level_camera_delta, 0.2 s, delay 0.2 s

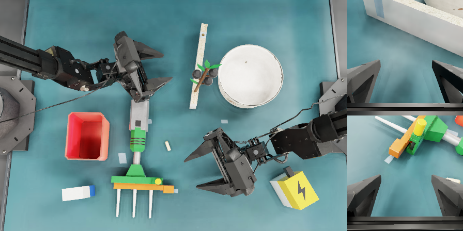R 53 739 14, -84 45 -30, -42 -20 88, 63. L -31 751 283, 84 46 29, 35 -4 -94, 63. Camera 791, 0 98 20, 100 0 0

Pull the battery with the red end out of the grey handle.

R495498504506481494500 L495496498505524503500
